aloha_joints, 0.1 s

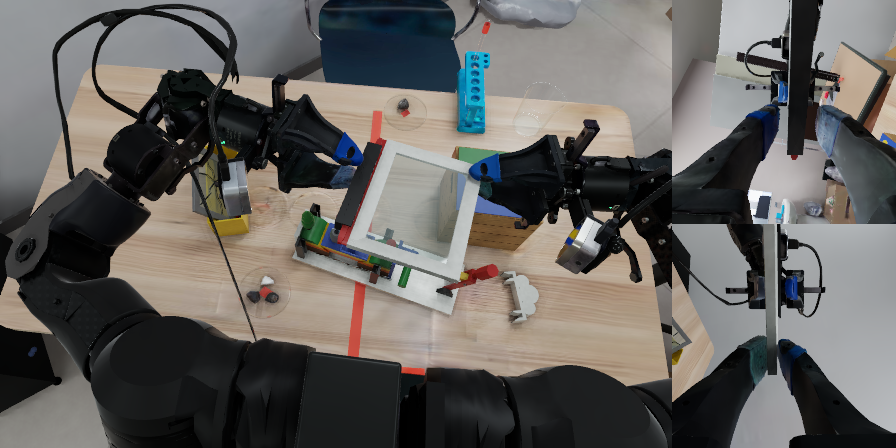R joints 49 70 -51 94 -8 9 75, 244 -89 427, -10 99 7, 19 -5 98, 6. L joints -56 -51 48 93 17 -23 -75, 236 34 435, -30 -95 3, -19 3 -98, 26. Camera -6 22 863, 38 5 -92, 13 -99 0
[-0.980, -0.886, 0.841, 1.623, 0.291, -0.394, -1.313, 0.28, 0.855, 1.223, -0.882, 1.635, -0.141, 0.153, 1.313, 0.06]

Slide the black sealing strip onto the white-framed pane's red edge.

[-0.993, -0.904, 0.840, 1.563, 0.302, -0.386, -1.383, 0.28, 0.849, 1.233, -0.879, 1.639, -0.135, 0.145, 1.302, 0.00]
